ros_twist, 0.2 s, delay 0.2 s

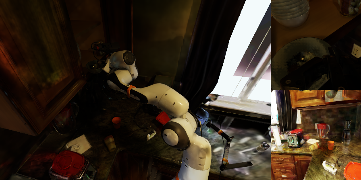R 824 128 621, 89 21 -41, 17 -98 -12, 8. Camera -63 316 1062, 70 -35 -62, -45 -89 0

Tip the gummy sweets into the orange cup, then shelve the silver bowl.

twist: {linear: {x: 0.089, y: 0.096, z: -0.020}, angular: {x: 0.20, y: -0.14, z: -0.02}}
gripper: {position: 0.000}
